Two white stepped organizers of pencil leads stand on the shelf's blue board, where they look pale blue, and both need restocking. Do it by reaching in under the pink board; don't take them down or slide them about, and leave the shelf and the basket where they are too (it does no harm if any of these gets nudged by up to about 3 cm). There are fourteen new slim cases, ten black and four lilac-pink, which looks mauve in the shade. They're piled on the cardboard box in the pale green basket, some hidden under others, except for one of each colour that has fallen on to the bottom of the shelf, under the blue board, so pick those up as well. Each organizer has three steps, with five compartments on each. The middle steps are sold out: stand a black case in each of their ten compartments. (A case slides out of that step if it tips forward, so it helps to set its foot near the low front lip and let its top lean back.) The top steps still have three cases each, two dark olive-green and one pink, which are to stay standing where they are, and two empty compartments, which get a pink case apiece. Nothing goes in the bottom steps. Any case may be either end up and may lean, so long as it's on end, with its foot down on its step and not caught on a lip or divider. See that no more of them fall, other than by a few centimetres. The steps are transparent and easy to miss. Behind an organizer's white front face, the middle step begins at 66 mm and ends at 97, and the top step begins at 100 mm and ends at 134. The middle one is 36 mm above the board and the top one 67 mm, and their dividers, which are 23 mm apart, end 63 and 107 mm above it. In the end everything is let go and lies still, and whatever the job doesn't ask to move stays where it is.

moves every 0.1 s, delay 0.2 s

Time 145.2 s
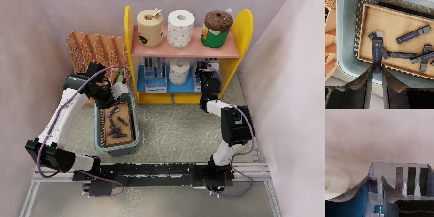C560 R552671422490469594599504512019 L442682355533589530541515410013

R502494457501498501500 L529496503504494473490
R500500463 L525496504503496477490
R492506465498492503500 L526495503503498477490
R485510464496487505500 L527494503503499477490
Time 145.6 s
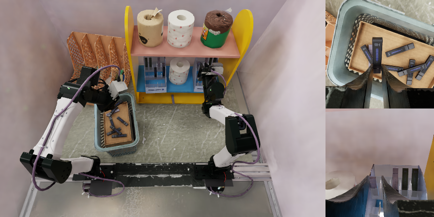C560 R554664411490464593599504512019 L448681353550579537551508414013

R482515468494485506500 L525496503502499479490
R477514466493481508500 L529493501501501476490
R473514465492478510500 L534490500501502473490
R477520475491482508500 L528492501501503478490
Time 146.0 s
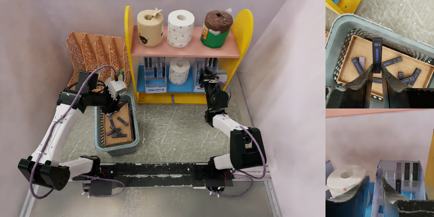C560 R552662399484462591598507520019 L454680352563568539554499416013

R475521474490481508527 L530490500501504478490
R472522473489480508527 L531486500501505478490
R472525473488480507519 L530489498501506479490
R469521468489479507500 L531489495500507479490
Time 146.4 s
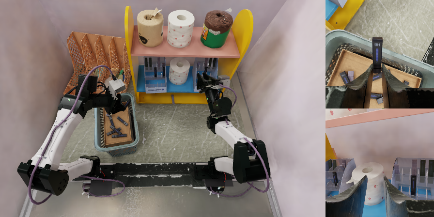C560 R547661390472462588592515535036 L461678351575554538552488416013

R468521467490479507500 L531489495501507480490
R468524466489479507500 L531489494500508480490
R468524464489479507500 L530489493500508481490
R469522463489480506500 L528489494500508482490
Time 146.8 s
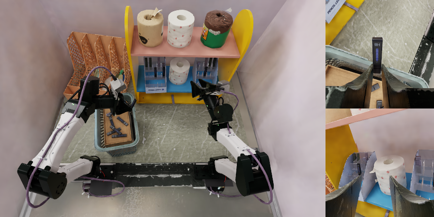C560 R540662379459462583583522551046 L468676350585541534546477414013

R470521464490480506500 L525489493500508483490
R470521463490480506500 L524489493500508483490
R471522464489480505500 L523489492500508484490
R473522466489481504500 L521490492501508485490
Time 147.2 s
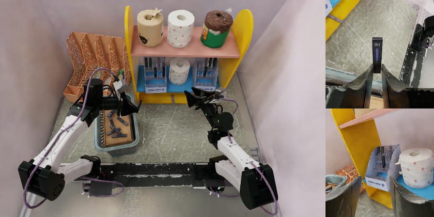C560 R532662366446460575571527565046 L476674348592528528537468413013

R474520465489480504500 L520490492501508485490
R473521465488479504500 L519490492500508485490
R476523471488481503500 L516492493500507487490
R475522469486479503500 L517492492499508487490
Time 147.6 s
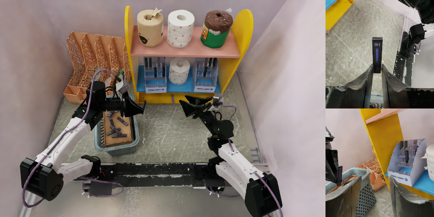C560 R525662354436458564556532577046 L482672345596517522526461412013

R475521468485478503500 L517494492498509487490
R480519476486482502500 L514498494498508490490
R480518477486482501500 L513498494497508490490
R480519480485482500500 L513496493497508490490
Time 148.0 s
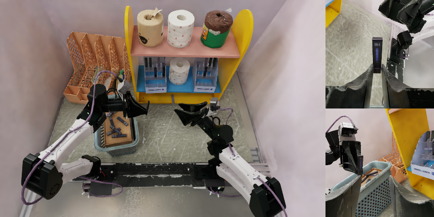C560 R520663344427458554541537584046 L486670343599507515517457411013

R482519484486485499500 L510499494498507492490
R480516494487488498500 L511500493497508492490
R480513505489492496500 L511499493498508492490
R482511508490494496500 L510500493498507493490
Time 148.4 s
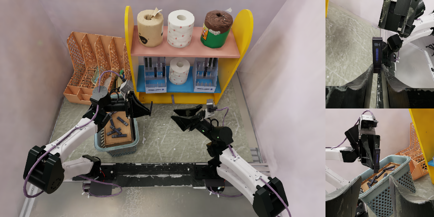C560 R515663336420458543524544587046 L490668341600498507505451413013

R487507508493496497500 L511502493498508493490
R493504504495498499500 L510501493498508494490
R495502501497498499500 L510502494498507494490
R496501501497498499500 L510505495498506496490
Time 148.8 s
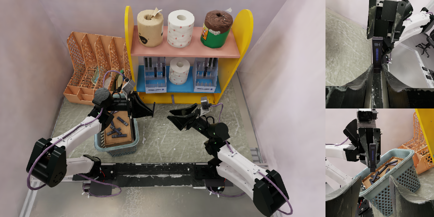C560 R511666337417463542522549585046 L493667340600492499495448414013

R496501502497499499500 L509505496500505496490
R496502502497499499500 L509506497500504497490
R497504502497499499500 L509507498500503498490
R498505502497500499500 L507505499
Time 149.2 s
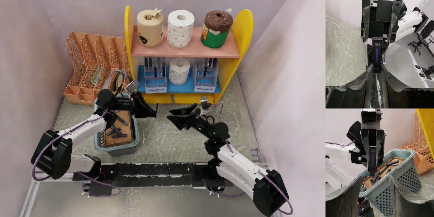C560 R511665337417463541521549585046 L496667338599488492487446417013

R499502502 L504504500
R500502501 L502503501
L502503502
L502503502
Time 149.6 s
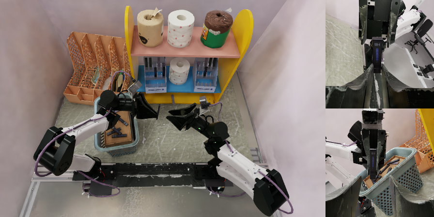C560 R510666337416465541520550584046 L498668338599488490485445418013

L502503502
L502503502
L501503501
L500502501
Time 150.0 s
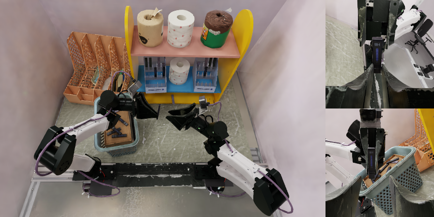C560 R510666337416466542521551584046 L498668338599487489484446417013

L500502501
L500503501
L500503501
L500503501
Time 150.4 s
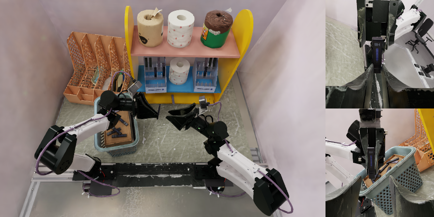C560 R510666337416466542521551583046 L498668338599487489484447416013

hold
hold
hold
hold
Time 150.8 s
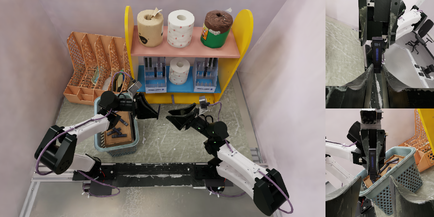C560 R510666337416466542521551584046 L498668338599487490484447417013

hold
R492495503500498500500
R485490506499496500500
R481487508499495499500
R482486508499496500500
R486489505500497500500
R490490502
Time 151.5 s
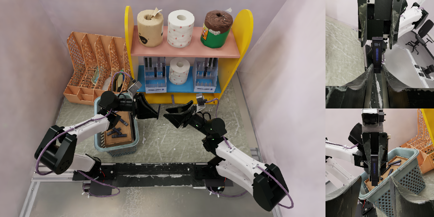C560 R506664339415467540519552583046 L498669338599487490485447417013

R491491503501498500500
R491493505
R492493504500498500500
R492494504
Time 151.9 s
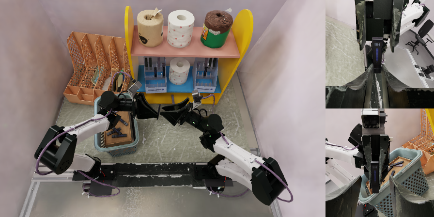C560 R503662340413467538517552583046 L498669338599487490485447417013

R493495504
R495496503
R496497502
R498497501
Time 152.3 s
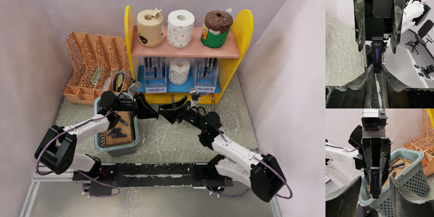C560 R501661341413468537516553583046 L498669338599487490485446417013

R498497501
R499497501
R499497501
R499497501
R499497501
R499498500
hold
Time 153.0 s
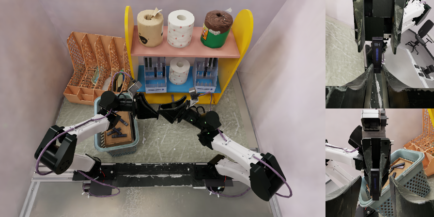C560 R500661341413468537516553583046 L498669338599487490485446417013

hold
hold
hold
hold
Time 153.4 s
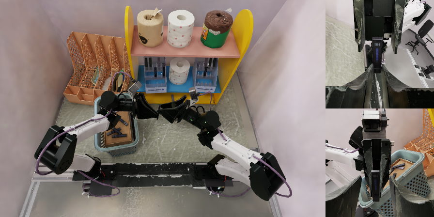C560 R500660341413467537515553584046 L498669338599487490485446417013

hold
R500500500500500500461
R500500500500500500461
R500500500500500500473
R500500499500499500495
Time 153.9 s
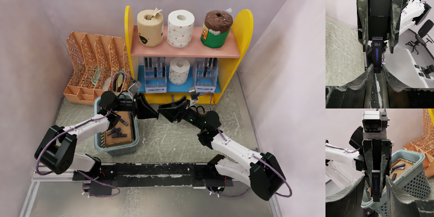C560 R500660341413467537516552584023 L498669338599487490485447417013

R500500499500499500495
R500499499500499500495
R500500499
hold
L500500500499501500519
L500500500499501500519
L500500500499500500517
hold
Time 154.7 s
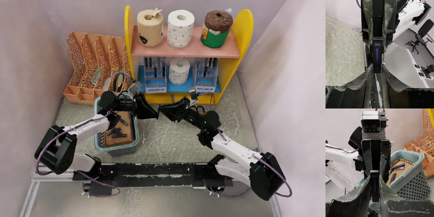C560 R500660341413467537516553584012 L498669338599487490485447417021

R509504498501502500490 L489503502500497501500
R518508496501505500490 L479506504500493501500
R527511501504513499490 L471510505504489503500
R534515507507519498490 L468508504510487505500
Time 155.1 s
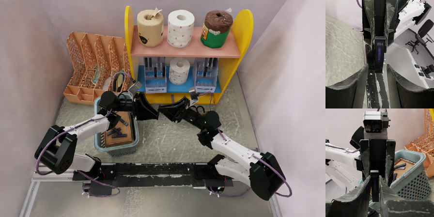C560 R500660341413467536515552584012 L498669338599487490485446417030

R534517519507525496490 L475505501516489507500
R533522530506529494490 L482507500518491509500
R532523536504530492490 L487512501517492511500
R532522538503531491490 L488515503516492512500
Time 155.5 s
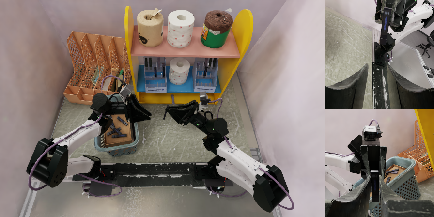C560 R509658340419460543524544586012 L490671338600492501497452413030

R534521540502531491490 L488512504516493513500
R536521540501531490490 L487507504518494513500
R539521543500532490490 L487502503519496514505
R540519543500532490490 L485501502519497514505
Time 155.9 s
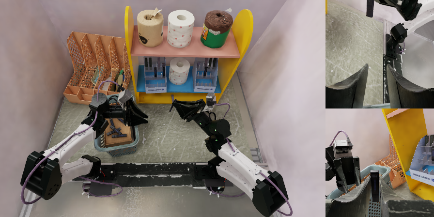C560 R517659349430459559547536580012 L487676337600502506506463407030

R541516543500531490490 L484502501518498515500
R542514544499530490490 L483503499518499516500
R533510534499524492490 L486501499514499512500
R533506533500523492490 L485501499514500513500
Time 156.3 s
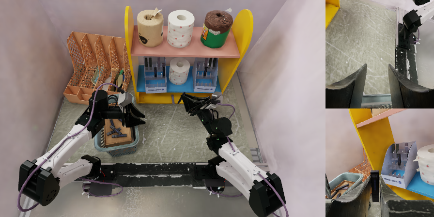C560 R527660360446461574569531566012 L484678337598515510513478403035

R534503532501524492490 L483501498514501514500
R532499527502521493490 L485497499513501512500
R534497529502523493490 L482496498515502513500
R537496529503524492490 L479499498515502516500
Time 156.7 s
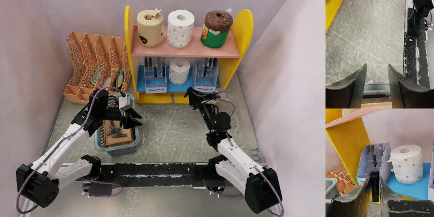C560 R535664370459466585582526551012 L480681336595527512516489402035

R532495525503521493490 L481496498513502513500
R536496526503523492490 L479495498515503516500
R538495527503525491490 L476497497516503518500
R532494521503521493490 L480496498513503514500
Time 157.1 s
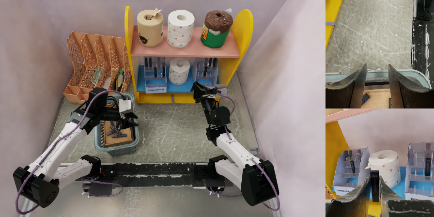C560 R542664379472467590591521535012 L476682336591540514515502401035

R534495522503523492490 L479496497514504516500
R535495522503524491490 L477496497514505518500
R539494526503528489490 L474494497516507521500
R541496527502530488490 L473494497517509522500
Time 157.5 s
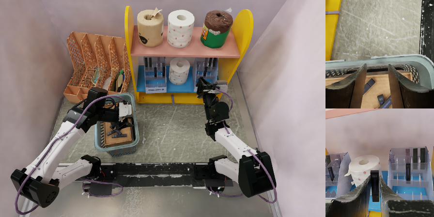C560 R549663386486467593597514520012 L470684335583553517512514402035

R540496523501531487490 L474498495515511524500
R539496520501531487490 L474500494514513525500
R536498520499529488490 L475498495513514524500
R532501521498528489490 L475497495512515524500
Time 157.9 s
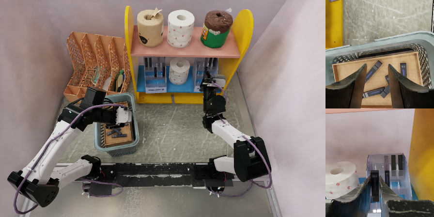C560 R556664395502467594600505500012 L463683335573565521503528404035

R526508523496521491490 L477497496510516523500
R520513522495515493490 L480497496508515521500
R516515517495510495490 L484496496507513517500
R515513514496508497490 L484495496506514516500
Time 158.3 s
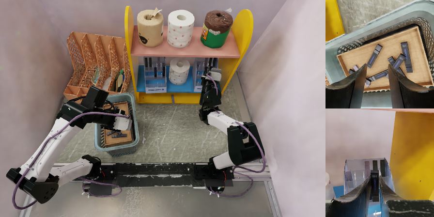C560 R563665404521467592597494476012 L456684334557580519481536409035

R513510511496506497490 L485494496506514515500
R511508509497505498490 L486493497505513514500
R509506505498504498490 L487495497504512513500
R507505502498504498490 L488494497504511512500
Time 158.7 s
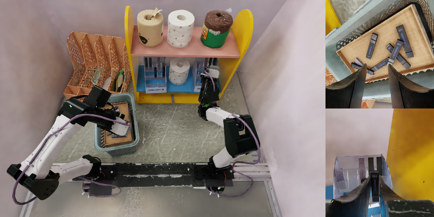C560 R566669409524470592595490472012 L452685333545588517464535413035

R506504500498503498490 L488494497504511511500
R506501499498503498490 L490494497503510510500
R506501499499503498490 L490494497502509508500
R506501499499503498490 L491494497501507507500
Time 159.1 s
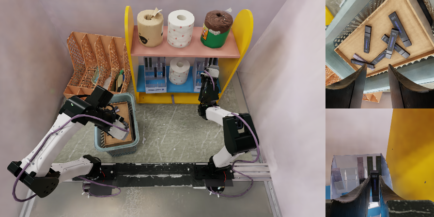C560 R566670410525470592595490471012 L449685333535592516452532418035

R506501499499503499490 L493494497501506504500
R505501499 L496493498501504502500
R503501499 L498493498
L499493498
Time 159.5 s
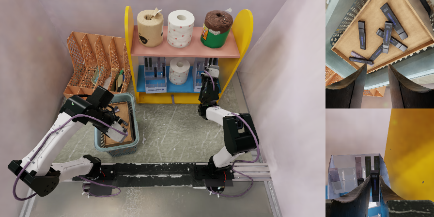C560 R567670410526470592595489470012 L446685332529595514445528421035

L500492498
L500492498
L500493499
L500497499
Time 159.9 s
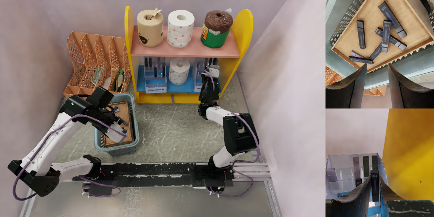C560 R568670410527471592594488468012 L446685332528595514444528422035

hold
hold
hold
hold
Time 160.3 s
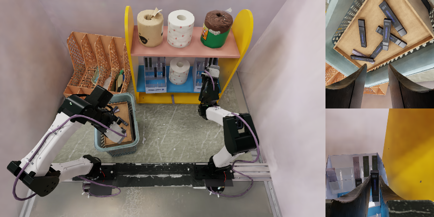C560 R568670410527471592594488468012 L446684332528595515443529423035

hold
hold
R505500507500502500490 L501508499496500502500
R510500515500503500490 L501517499493500504500
R512502518499504500490 L501526499489500507500
